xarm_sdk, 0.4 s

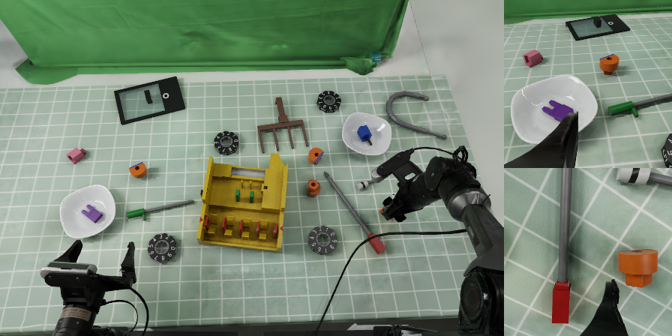R 289 -334 75, 12 2 -99, 56 -82 5, 59. L 176 294 125, 94 -2 -34, -4 -100 -4, 100. Camera -1 -1 860, 44 0 -90, 0 -100 0
right.set_servo_cartesian([289.1, -334.3, 75.1, 176.9, -6.3, 34.7])
right.set_gripper_position(502)
left.set_servo_cartesian([176.4, 293.7, 125.4, -173.1, -70.1, -8.7])
left.set_gripper_position(850)

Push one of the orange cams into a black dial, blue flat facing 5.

right.set_servo_cartesian([297.1, -337.9, 61.8, 179.7, -3.9, 36.4])
right.set_gripper_position(493)
